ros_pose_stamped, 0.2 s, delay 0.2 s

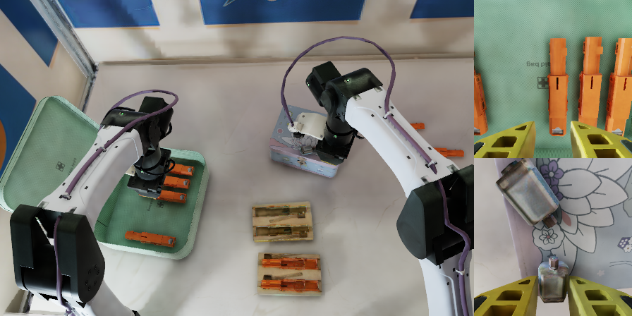R 414 -120 92, 4 -2 -100, 93 -37 5, 19. L 329 288 95, 0 18 -98, 99 -13 -3, 24. Camera 11 7 856, 45 11 -89, 5 -99 -10
right_pose: {position: {x: 0.4144, y: -0.1203, z: 0.0922}, orientation: {x: 0.828, y: 0.560, z: 0.010, w: 0.022}}
right_gripper: {position: 0.0191}
left_pose: {position: {x: 0.3286, y: 0.2883, z: 0.0955}, orientation: {x: -0.750, y: -0.655, z: -0.058, w: 0.070}}
left_gripper: {position: 0.0237}

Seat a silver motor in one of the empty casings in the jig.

right_pose: {position: {x: 0.4135, y: -0.1202, z: 0.1203}, orientation: {x: 0.828, y: 0.560, z: 0.018, w: 0.021}}
right_gripper: {position: 0.0134}
left_pose: {position: {x: 0.3282, y: 0.2881, z: 0.0949}, orientation: {x: -0.750, y: -0.655, z: -0.057, w: 0.070}}
left_gripper: {position: 0.0230}
